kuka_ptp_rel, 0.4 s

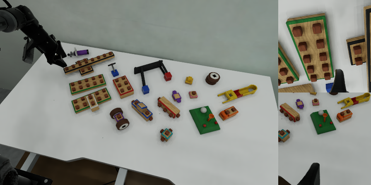R joints 1 1 -27 4 69 -11, 83 -282 305, 78 5 -63, 13 -99 8, 100. L joints 21 133 -106 -17 63 -89, 469 400 129, 17 -23 -96, 90 44 5, 48. Camera 21 -22 643, 56 12 -82, 21 -98 0

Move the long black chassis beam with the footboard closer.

L: PTP_REL {A1 0.27, A2 8.28, A3 -9.22, A4 -1.42, A5 -0.24, A6 -6.11}
L: GRIP(46.9)
